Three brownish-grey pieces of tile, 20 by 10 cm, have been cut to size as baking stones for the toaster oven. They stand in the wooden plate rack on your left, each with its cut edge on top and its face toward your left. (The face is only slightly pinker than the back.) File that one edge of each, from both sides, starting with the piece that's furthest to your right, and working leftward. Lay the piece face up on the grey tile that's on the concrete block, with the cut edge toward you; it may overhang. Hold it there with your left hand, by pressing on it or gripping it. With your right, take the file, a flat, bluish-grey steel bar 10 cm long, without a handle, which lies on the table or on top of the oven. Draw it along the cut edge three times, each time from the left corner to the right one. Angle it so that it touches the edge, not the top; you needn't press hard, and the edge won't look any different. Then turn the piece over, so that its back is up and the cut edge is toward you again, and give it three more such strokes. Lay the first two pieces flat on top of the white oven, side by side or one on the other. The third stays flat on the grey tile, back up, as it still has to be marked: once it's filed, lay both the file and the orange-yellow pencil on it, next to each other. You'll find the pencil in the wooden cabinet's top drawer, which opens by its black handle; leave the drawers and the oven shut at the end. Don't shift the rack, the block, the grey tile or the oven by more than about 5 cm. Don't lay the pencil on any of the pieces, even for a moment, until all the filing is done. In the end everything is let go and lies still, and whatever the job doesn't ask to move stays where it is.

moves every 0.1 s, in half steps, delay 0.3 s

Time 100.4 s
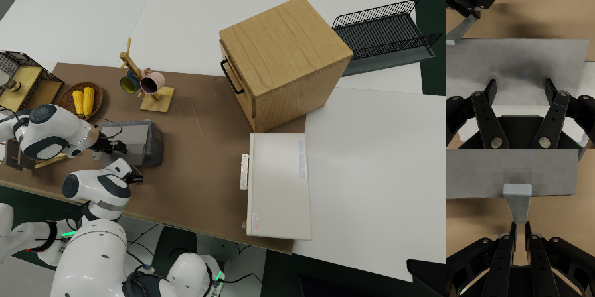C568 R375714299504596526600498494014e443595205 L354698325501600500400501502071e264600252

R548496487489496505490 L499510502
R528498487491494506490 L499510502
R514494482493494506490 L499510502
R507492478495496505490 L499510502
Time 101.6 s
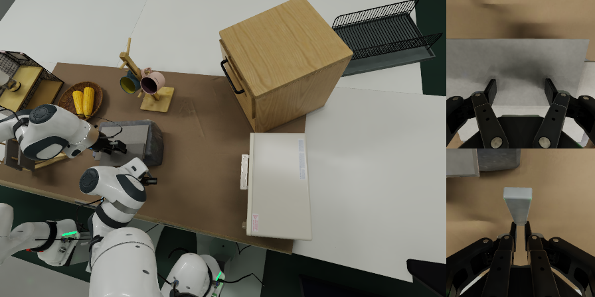C568 R389712294502598518600499496014e457597199 L354698325501600500400501502071e264600252

R501498498 L499510502
L499510502
L499510502
L499510502
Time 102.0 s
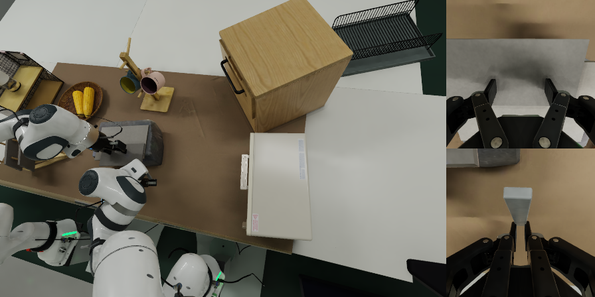C568 R390711292501598518600500496014e458598198 L354698325501600500400501502071e264600252

L499510502
L499510502
L499510502
L499510502
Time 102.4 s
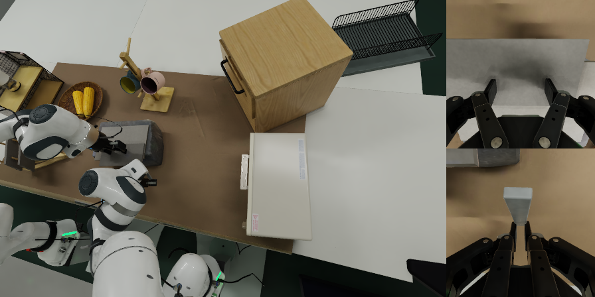C568 R390711292501598518600499496014e458598197 L354698325501600500400501502071e264600252

L499510502
L499510502
R530496497 L499480502
R559492497498500500490 L499450502
R583486495 L499420502
R577488488491504506490 L481400498499492504500
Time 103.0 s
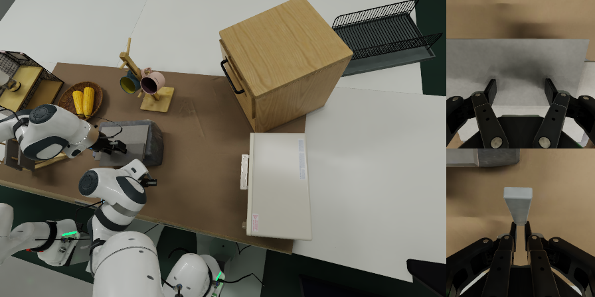C568 R390711292501598518600499497014e459598197 L354698325501600500400501502071e264600252

R565492479481506508490 L460390495499482504500
R549496474476508510490 L441386493499472504500
R528500477479506509490 L442406489499474504500
R517504477472508511490 L453432484499436504500
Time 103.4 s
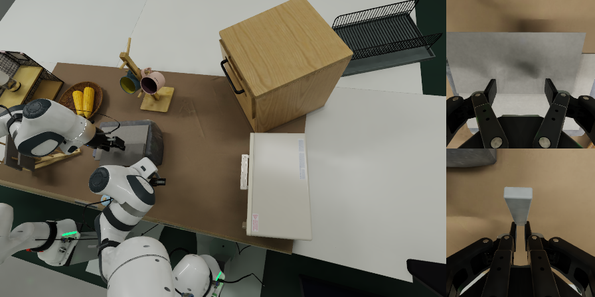C568 R401710292503599515600498495014e464599193 L356692327501600500400501501070e263599252

R515506474463512511490 L467458481499396504500
R512506473458516512490 L475474481497368507500
R507506476453516511490 L479480480497354507500
R503510479452516507490 L479480480497348507500
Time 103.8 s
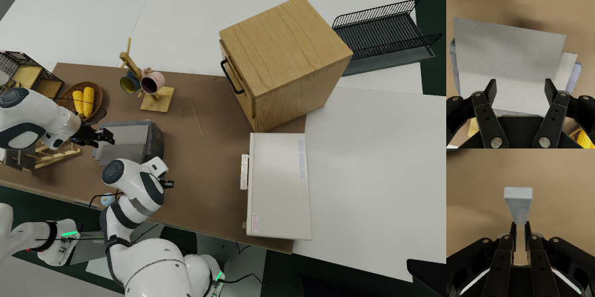C568 R408710287499600503600501492014e469601191 L351681328503600500402502481070e258599251

R502514483451516503490 L479482482497344507500
R503526485451516501490 L479482482497344507500
R506536488451516499490 L481482482497342507500
R506546499462512496490 L481482482497352505500
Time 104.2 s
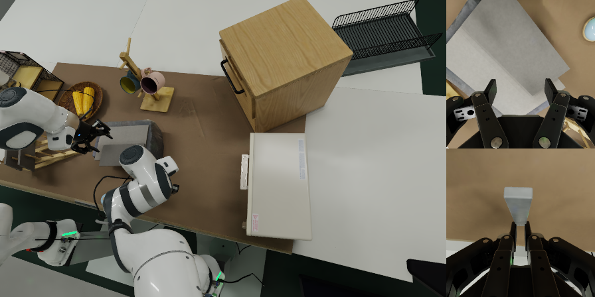C568 R410711279491598480598505483014e469601194 L351681328503600500438502421070e257599251

R505550511476508493490 L481482482497370505500
R502548518488506491490 L483482481497392505500
R501536520494504491490 L483484481497422505500
R500532525499504494490 L485484481497452505500
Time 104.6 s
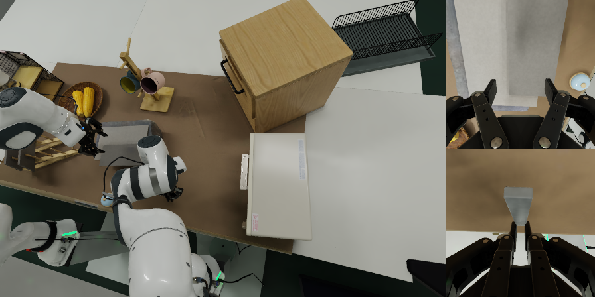C568 R411716274486590460597504476014e462599203 L350681328502600500509500400070e257598251

R499528529 L485484481499472504500
R497528531 L485484481499484504500
R497528530503504497490 L485484481499490504500
R497530530503504497490 L485484481499492504500
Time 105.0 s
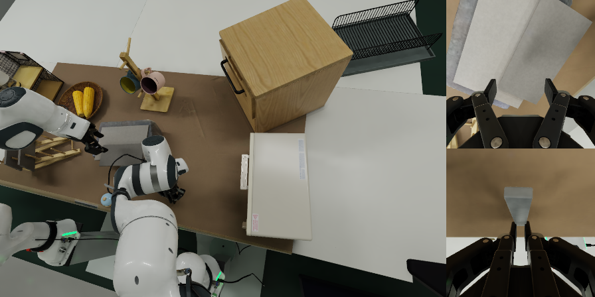C568 R412721273488588455597501476014e455597207 L350681328502600501544499410070e257598251

R496532528503504495490 L486484483499492504500
R498528527503504495490 L486482485499494504500
R498524527505504495490 L487482489
R498518527505504495490 L490484494
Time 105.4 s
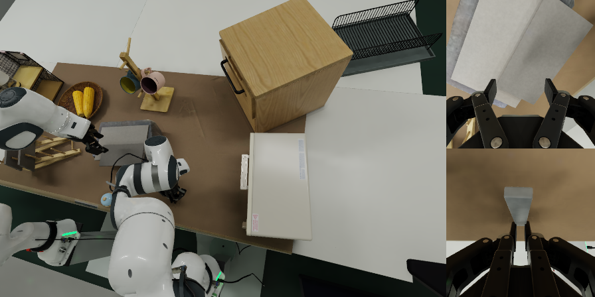C568 R412723273487588454597501476014e452597209 L350681327502600500548499412070e257598251

R498514527505504497490 L494490499
R498512525505506497490 L498496500
R496510526505506497490
R499508521503504497490 L502504501
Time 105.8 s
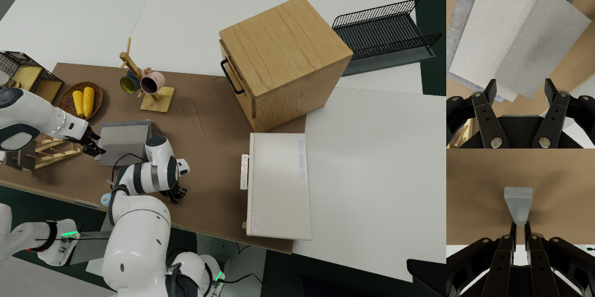C568 R412725273489588454597500477014e450597211 L348679325500600500550500413070e256598250

R500504516 L502504501
R500502510 L502504501
R501502506 L502504501
L502504501
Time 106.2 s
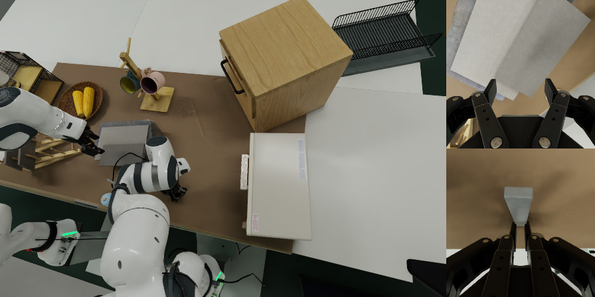C568 R411726275488589456597501475014e448597211 L348678325500600500550500413070e255598250

L502504501
L502504501
hold
hold
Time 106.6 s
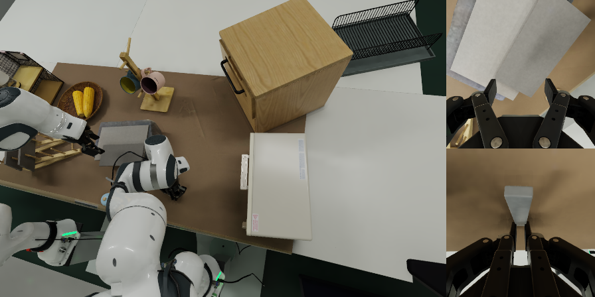C568 R411726276489589456597500474014e447597212 L348678325500600500550500413070e255598250

hold
hold
R501498498500500500540 L481496505500494500472
R501496498500500500540 L459494508500488502472
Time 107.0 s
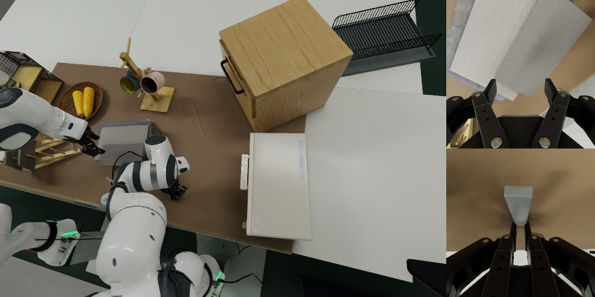C568 R411726276488589456597500474014e447597212 L348679325500600500550500413070e256598250

R501496498500500500540 L437492511499480502472
R501496498500500500534 L422490508499476502487
R500466500502498500521 L422490502496478501500
R497436503504496499507 L427492496496480501500
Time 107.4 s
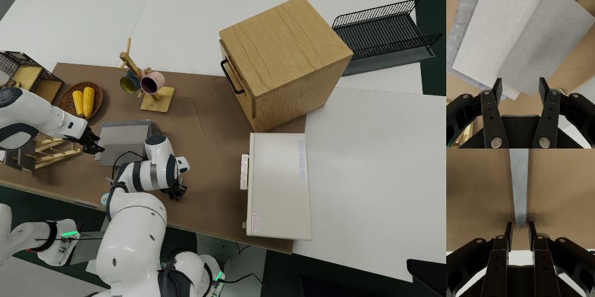C568 R411726276488589456597500474031e447597212 L346679327498600500552501415049e255598250

R495406503506496501500 L434494491498482500500
R495408497 L450498489498488499500
R487404507516492500500 L442500489498486499500
R481406515526484498500 L432500491498482500500
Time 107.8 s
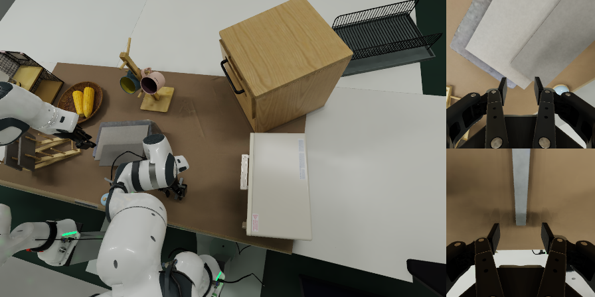C568 R411724278490590457597499476059e449597211 L337677330496600500561502421042e251598250

R481426508522486497500 L440500491498484500500
R476430512528482496500 L434498491498484500500
R480436519533480492500 L430496490498482500500
R476434528539474489500 L420496492498478500500
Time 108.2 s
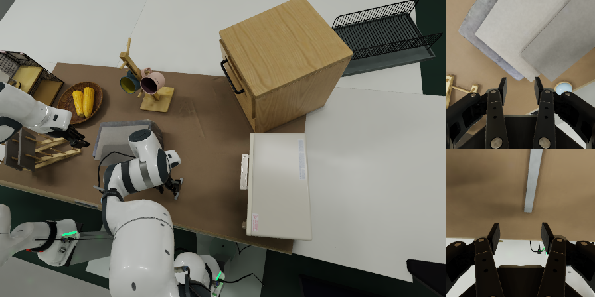C568 R408713281492593465598502482059e457598206 L330676330494600500567503425042e247598249

R469432536544472488500 L414496493498476500500
R465436537544472486500 L412496494498476500500
R466440539546472485500 L414496491498476500500
R467448536545472483500 L416498491498476500500
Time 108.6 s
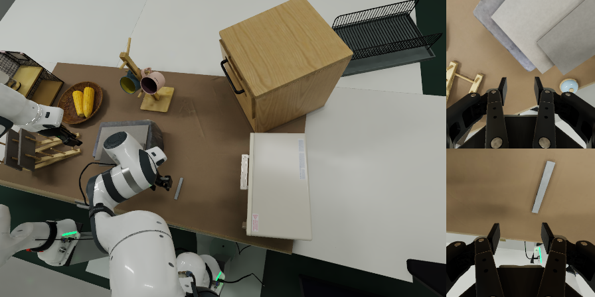C568 R403705285499598479600500496059e461599202 L321675332492600499573505432042e242598247

R468454532545472481500 L418498490500476500500
R467460526543472480500 L418500490500476500500
R466466522543470480500 L418500490500476500500
R464474521542470478500 L418500490500478500500
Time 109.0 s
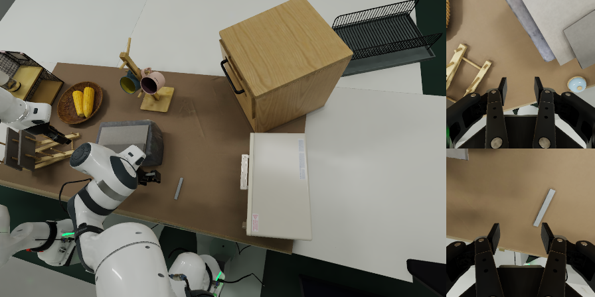C568 R397698291509600501599491513059e462599200 L308674333490599498581507442042e236598245

R463478519542472478500 L418498490500478500500
R462484515542472476500 L420498492500478500500
R460488515541472474500 L420500492500476500500
R458490514541472472500 L422500491500476502500
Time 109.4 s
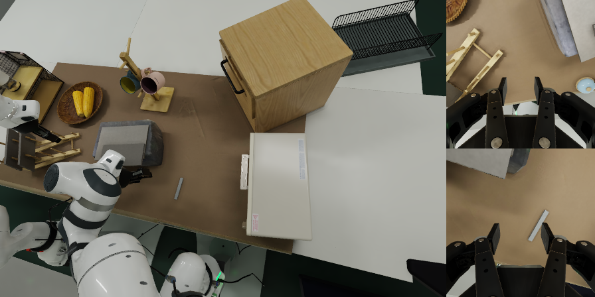C568 R390694295518596522593476527059e460598198 L296673335488599497587510452042e231599243

R458492514541472472500 L422500491500476502500
R456496514541474472500 L422500493502478501500
R456498512541474472500 L424500493502478501500
R453498511540474470500 L424502493502478500500
